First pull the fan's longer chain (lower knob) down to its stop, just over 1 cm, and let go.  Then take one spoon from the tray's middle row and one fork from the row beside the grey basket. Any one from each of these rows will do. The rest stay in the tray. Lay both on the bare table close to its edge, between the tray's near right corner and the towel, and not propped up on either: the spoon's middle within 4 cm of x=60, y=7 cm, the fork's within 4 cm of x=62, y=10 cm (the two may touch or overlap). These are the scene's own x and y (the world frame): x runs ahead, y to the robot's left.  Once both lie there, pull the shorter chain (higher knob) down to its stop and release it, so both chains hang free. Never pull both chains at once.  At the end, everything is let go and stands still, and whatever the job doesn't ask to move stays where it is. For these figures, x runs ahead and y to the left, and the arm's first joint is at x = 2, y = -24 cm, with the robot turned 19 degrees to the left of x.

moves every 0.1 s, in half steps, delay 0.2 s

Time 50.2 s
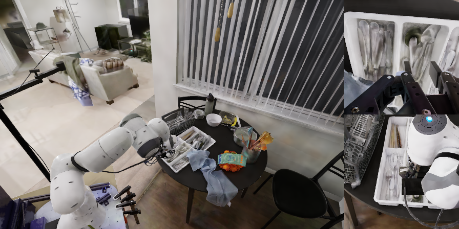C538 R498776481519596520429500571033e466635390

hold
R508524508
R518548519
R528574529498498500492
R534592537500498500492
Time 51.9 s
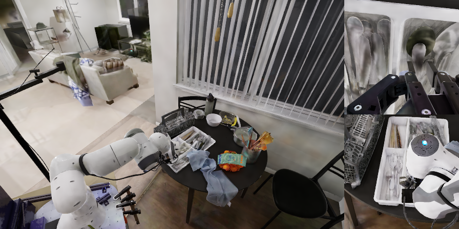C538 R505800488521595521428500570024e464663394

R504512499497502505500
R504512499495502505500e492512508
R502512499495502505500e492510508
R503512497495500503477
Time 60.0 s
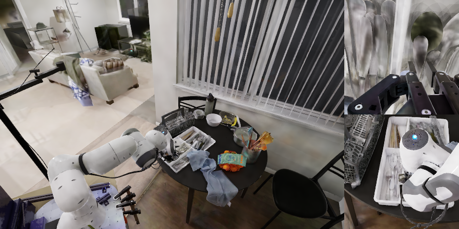C538 R508801491525596515426509567021e459666399

R498510493
R498510493
R498510493
R498510493
R498512493503498505500
R498514493508498510500
R498514493508500510500
R498514493506500508500
R496516493504500507479
R494514492504500507479
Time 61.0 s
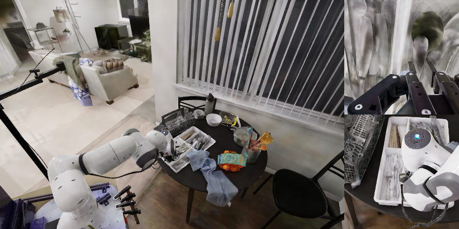C538 R509801491524596516426507567021e459666399

R491514496504500507483
R487516495502500507491
R487516493502500507493
R487516493502500507493
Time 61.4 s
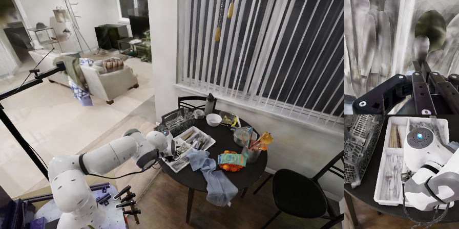C538 R510800491523596517426506567008e459666398

R487516493502500507494
R487516493502500507494
R488516491502500507495
R488516491503500505500
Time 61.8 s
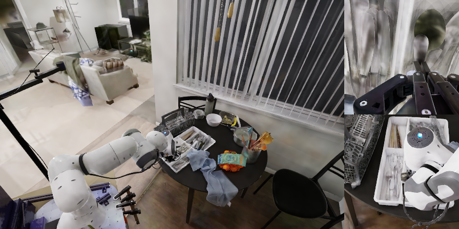C538 R510800491523596517426506567000e459666398

R488516491503500505500
R488514491
R488514491
R488514491
R488514491
R488514491
R488508491
R488500491
R488490491
R485480492
R485458494
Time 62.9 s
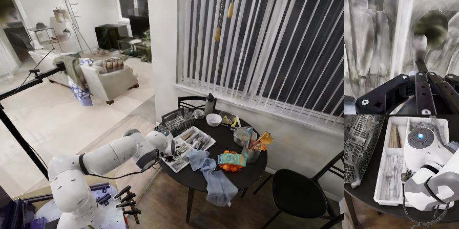C538 R510800492523596518426505567000e460666398

R483436494
R485406494
R491382494
R492374490
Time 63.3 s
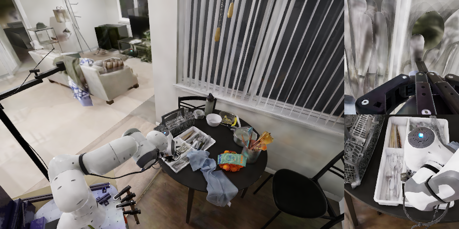C538 R508798492522596519425504566000e460663398

R490378483
R487410476497504503500
R484440471495504503500
R484462471495504503500
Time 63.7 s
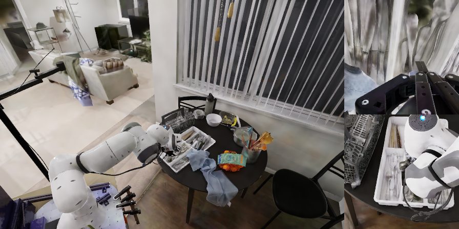C538 R510784494522595521425503566000e462653397

R485474476495504503500
R488476481495502503500
R492474484
R493474486
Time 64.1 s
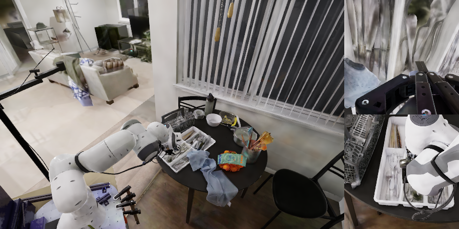C538 R508782493521596520425503566000e463648396

R493482488
R492492490
R493500494
R496506499e494498507
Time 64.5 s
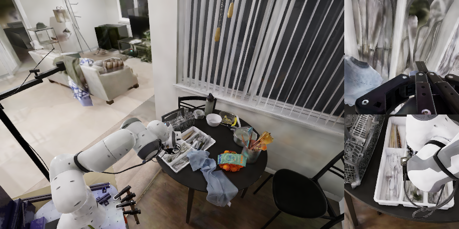C538 R508778491521596518426503567000e463645395

R500506502
R503504503
R505502505
R505502505
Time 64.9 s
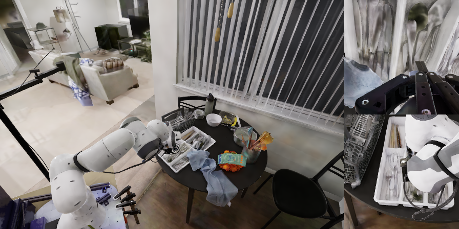C538 R507779490520596518426503567000e463644395

R504502507
R504500509
R504500509
R504498507
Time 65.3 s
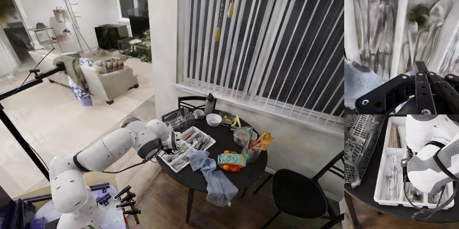C538 R507779490520596517426503567000e463644396

R505500505
R503500503
hold
hold
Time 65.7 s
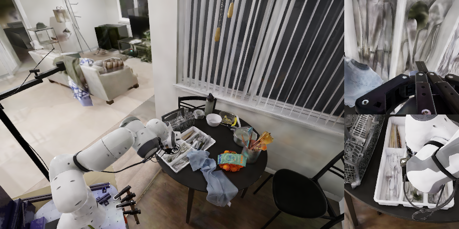C538 R508779491521596518426503567000e463644396

hold
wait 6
R497502505502510500519
R493502511501520502519
R490500516503528503540
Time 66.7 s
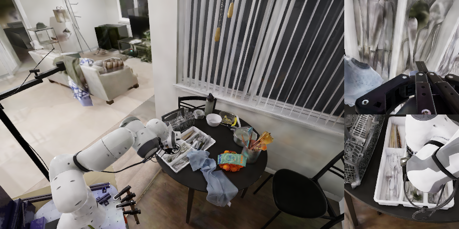C538 R508778491521596518426503567004e462644396

R489500520502532500534
R491500518502534500524
R495500511500526500515
R498500508498526500521
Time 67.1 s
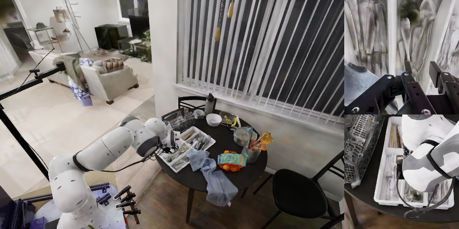C538 R506778494521596518435500576041e461644398

R501500504498528501516
R502502500498522500513
R502502499496516499500
R503504495496510499500
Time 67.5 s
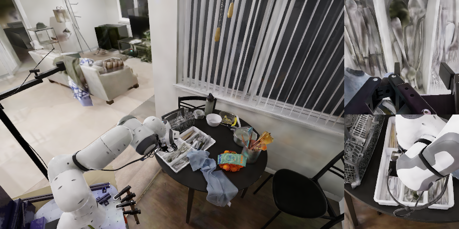C538 R505778496522596517443498582063e459644400

R504504493496508499500
R504504493496508499500
R504504493496508499500
R501504494496506499500
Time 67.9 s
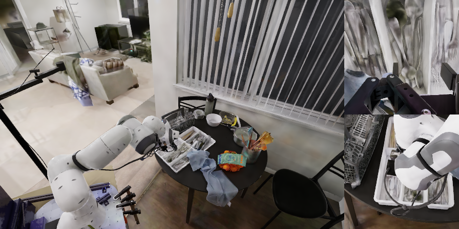C538 R505778496522596516445499584063e459644401

hold
hold
hold
hold
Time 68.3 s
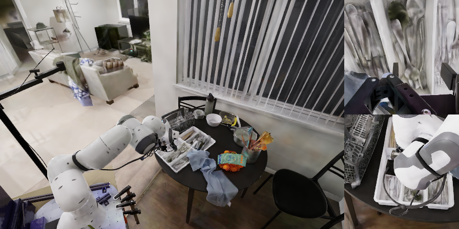C538 R505778495523596515447500585063e458644401

hold
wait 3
R512506503503490497488
R521516505506480493488
R535528508509466490472
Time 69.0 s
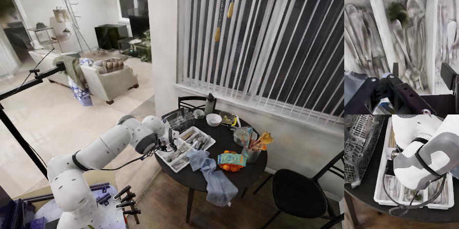C538 R505778495523596514447500585060e458645401

R544538513513456489481
R549556518515456489469
R552568523514462491480
R545564525514470493489
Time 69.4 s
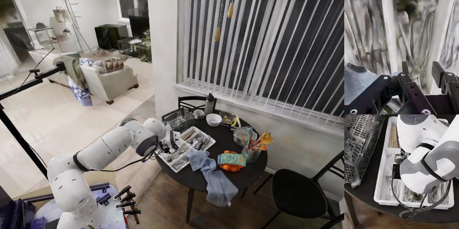C538 R510783495526595520434502575029e459651400

R534562531512478495500
R524552535511486497500
R520542536511492498500
R517530531508496500500
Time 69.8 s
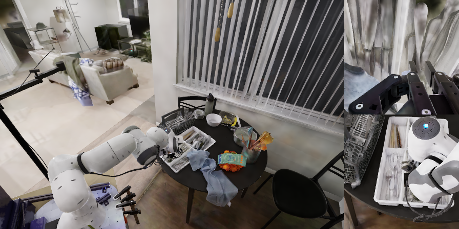C538 R515793497526593525426503567019e460663399

R517526525506496501500
R516522520
R512520517
R511514513
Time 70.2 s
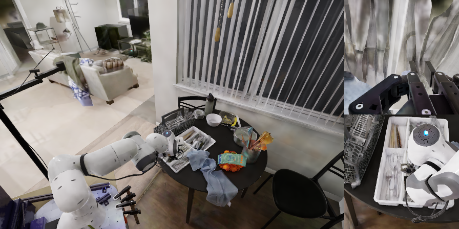C538 R517797499526592528425502566019e458672398

R509514513
R509514513
R507512512e478530507
R506510510e480526507
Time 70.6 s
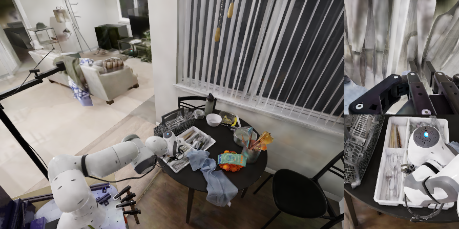C538 R518800500526592528425502566019e456677398

R506506510
R506504508
R507504504
R508504500
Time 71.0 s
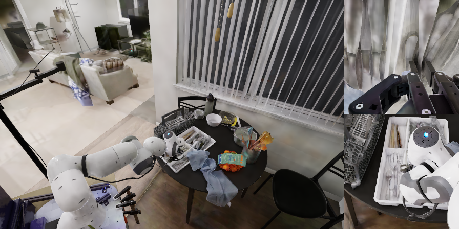C538 R518801502525593528425500566019e454680399

R506504499
R505504497
R505504497
R505504497
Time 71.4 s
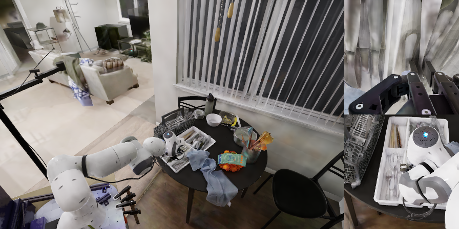C538 R518801502525592529425500566019e453681399

R503504497
R503504497
R501504496
R501504496
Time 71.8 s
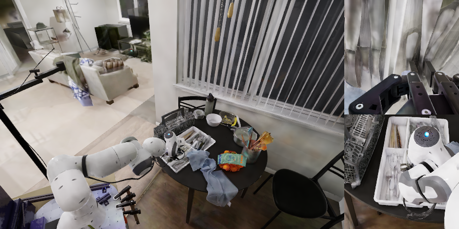C538 R518801502525592529424500565019e453681399

R501504496
R501504496
R501504496
R499504496
R499504498
R499504498500500500482
R499504498500500500482
R499504496500500500485
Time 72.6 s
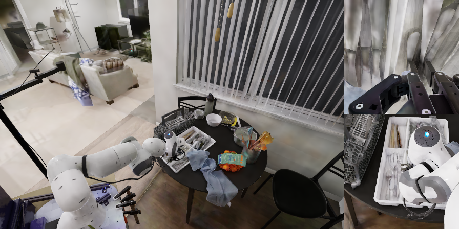C538 R519801502525592529424500565016e453682399

R499504498500500500490
R499504498500500500491
R499504498500500500491
R499504498
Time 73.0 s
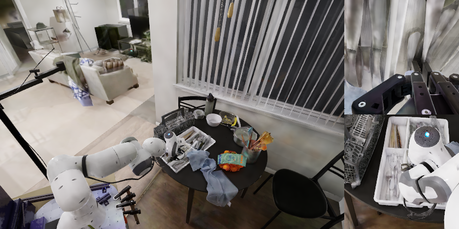C538 R519801502526592529424500565010e453681399

R497504497
R497504497
R497504497
R497504497
R497504497
R497504497
R497504497
R497504497
R497504497
R497504497
R497504497
R497504497
R497504497
R497504497
R497504497
R497504497
R497498497
R497492497
R495482497
R493472494
R488450491
R485428486
R478400482
R473378475
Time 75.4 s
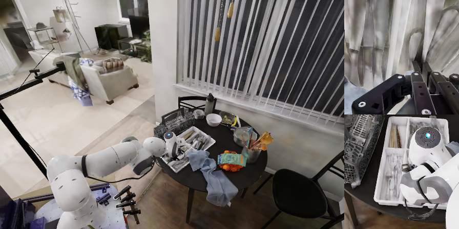C538 R519800501526592530424501565010e455677399

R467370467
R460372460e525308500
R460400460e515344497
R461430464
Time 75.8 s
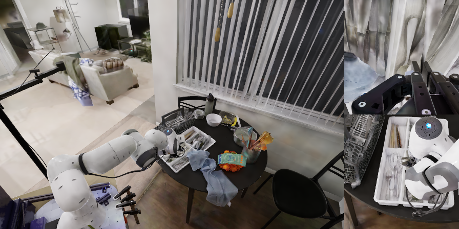C538 R519787501527591530424501565010e458664400

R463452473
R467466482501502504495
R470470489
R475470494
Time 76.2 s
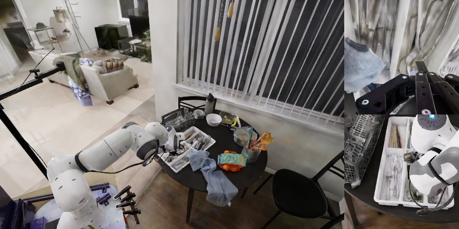C538 R517782497527592529424502565000e460653400

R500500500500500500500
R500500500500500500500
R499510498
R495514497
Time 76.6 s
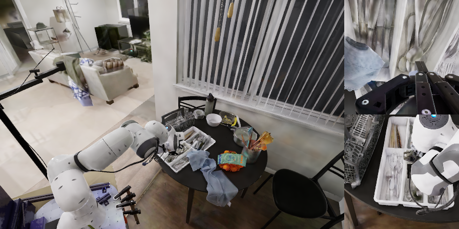C538 R517779498527591530425500566000e460651400

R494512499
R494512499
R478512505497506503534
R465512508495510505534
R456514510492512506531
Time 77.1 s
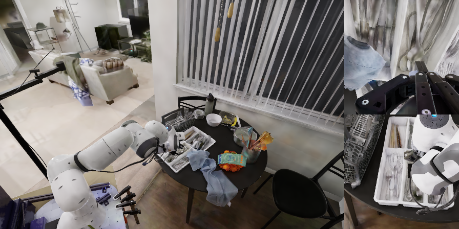C538 R517779497527591530426500567004e460651400

R457512508492510506521
R464510506490510506540
R471506501491510504531
R473506500491510504528
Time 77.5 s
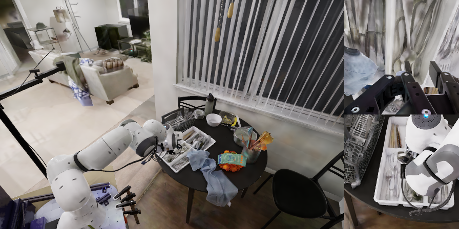C538 R512780500526592528429499571038e458650402

R473504500493510504521
R474506498491510504512
R474506498491510504500
R479506495491508504500
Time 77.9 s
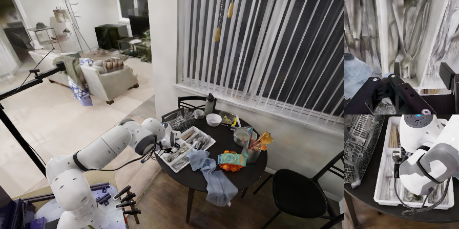C538 R509780501526593526432498573063e456650403

R483506494493506502500
R490506491493504502500
R492506490493502502500
R492506490493502502500
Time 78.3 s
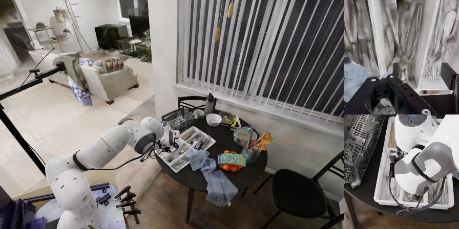C538 R508780502526593525434498575063e455650404

R490506489493502502500
R489504493
R491504496
R492502498
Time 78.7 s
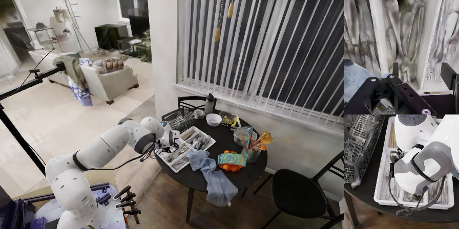C538 R507781501526594522435499576063e455649404

hold
hold
hold
hold
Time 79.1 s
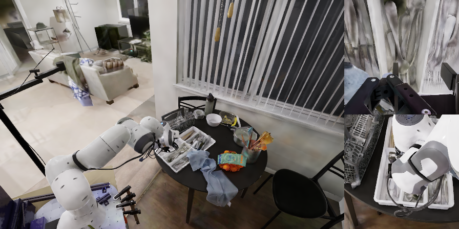C538 R506781501525594522435500576063e455649405

hold
R511514482503490497475
R519530465505482495475
R527554463508476494460
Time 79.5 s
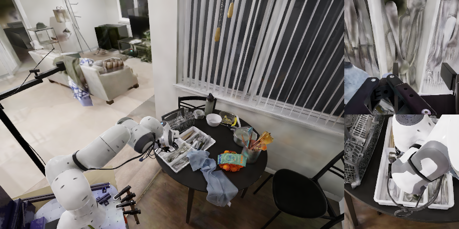C538 R507781500525594521434501575060e455649404

R530572468510476494467
R527576484511478497477
R521576505511484497487
R521566526511490497500
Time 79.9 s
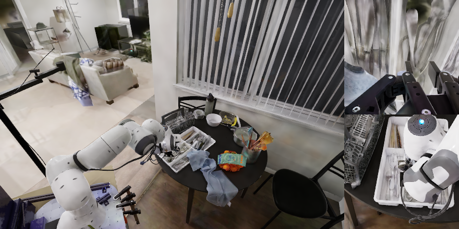C538 R510788492525594523427502568020e457653403

R517556541513494497500
R514542543513496499500
R516540537511498498500
R520536529509500498500
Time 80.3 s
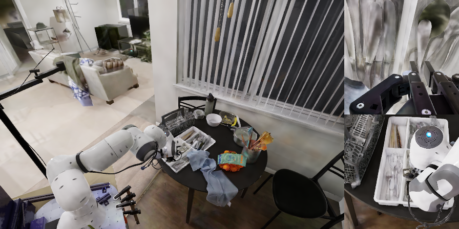C538 R511795493524594525424502565016e458660401

R521536526508502500500
R518530521508502500500
R518530521508502500500
R518530519506502499500
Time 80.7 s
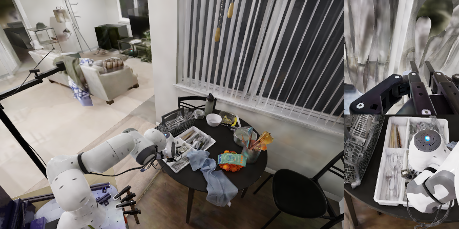C538 R512798495525593527424502564016e457666401

R517528516506502499500
R515526516506502501500
R513524513506502501500
R510524509506504501500
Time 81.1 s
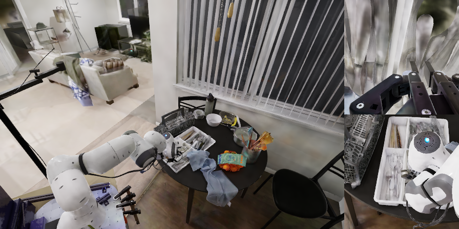C538 R513800496525593527423502564016e457669400

R509526506506504501500e488542497
R507526506506504501500
R505526505
R505526505
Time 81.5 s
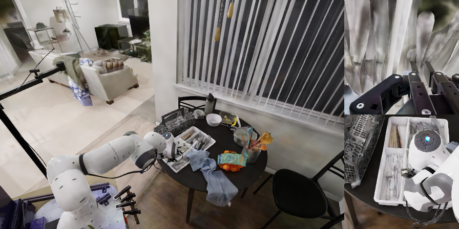C538 R514800497524593528424500565016e456671400

R505526505
R503524503
R503524503
R503524503
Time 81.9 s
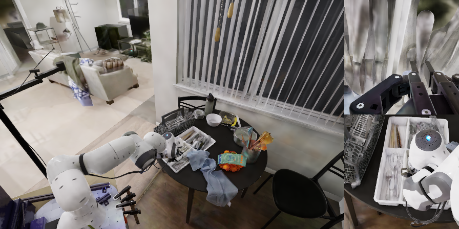C538 R514800497524593528424500565016e456671400

R503524503
R504524501
R504524501
R504524501
R502524500
R502524500
R501524502
R500500500
R499476498
R480468497505504512500
R464462495506508526500
R451464496507510539495
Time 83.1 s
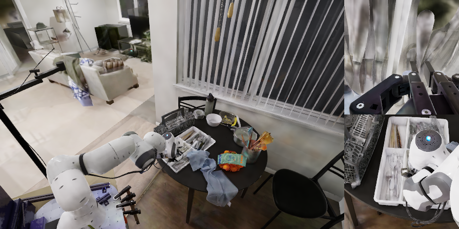C538 R514800497524593528424500565016e457670400

R448470494506510545495
R460476494506506536500
R464482495507506532500
R468486496506506528500
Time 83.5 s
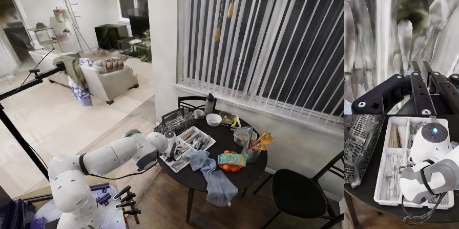C538 R507797497508595530428485568011e461667397

R469488499506506526500
R481490502505506520500
R491498502505504514500
R498506501503504511500
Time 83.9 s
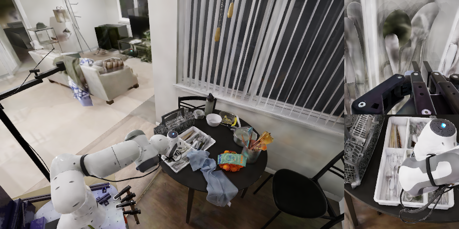C538 R502796497497595530432476569011e464666393

R501512502504504509500e496516499
R505514505504504507500e494520501
R511512507505504505500
R515508508
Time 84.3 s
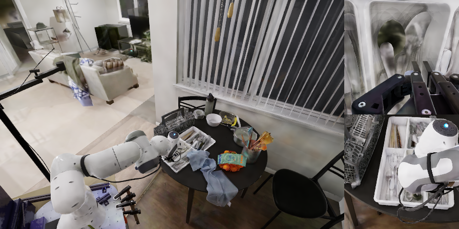C538 R499797496492595531434472570011e464666393

R518504509
R520502509
R520500511
R520500511
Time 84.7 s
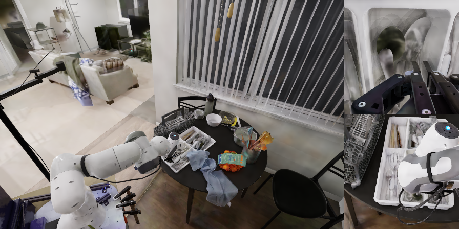C538 R499798496491595531434471569011e464667393

R516500510
R510500509
R505502505
hold
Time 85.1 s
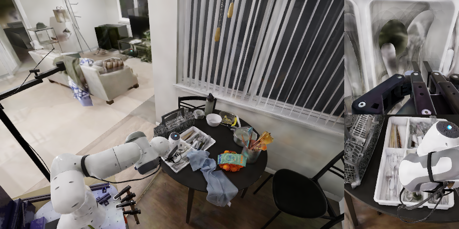C538 R501798497492594532435471570011e464668393

hold
hold
hold
hold
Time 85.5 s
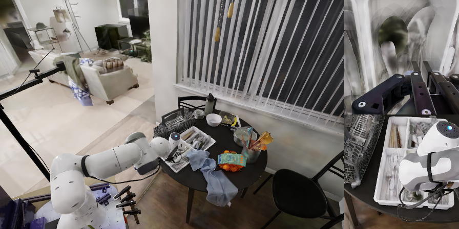C538 R501799497492594533435470570011e463670393

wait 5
R499502498
R500506498
R500510498
R500512498
R502514499
R502516499
R504516501e489510512
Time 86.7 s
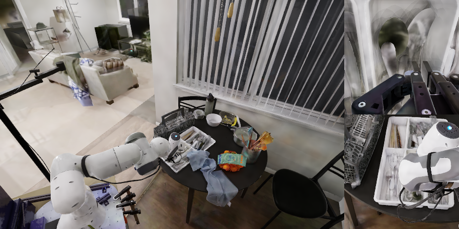C538 R501799497492594532435470570011e463670393

R504514501e487508513
R506512501
R506512499
R507512498
